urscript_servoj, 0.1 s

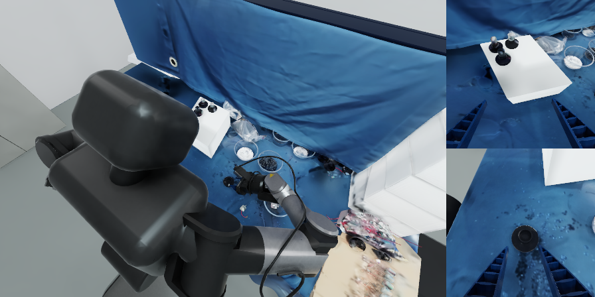R joints -50 -59 77 -86 56 -36 1, 324 -87 66, -3 69 -72, 100 5 1, 47. L joints 23 27 29 -142 -122 -65 -76, 335 322 255, 79 -19 -58, -24 -97 0, 101. Camera -14 -255 945, 45 32 -83, 58 -81 0
servoj([-0.8682, -1.0281, 1.3383, -1.5007, 0.9801, -0.6235, 0.0159]) # right
rq_move(135) # right
servoj([0.4006, 0.4784, 0.5068, -2.4795, -2.1320, -1.1372, -1.3186]) # left
rq_move(0) # left

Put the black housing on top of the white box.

servoj([-0.8737, -1.0120, 1.3744, -1.4857, 0.9259, -0.5658, 0.0084]) # right
rq_move(133) # right
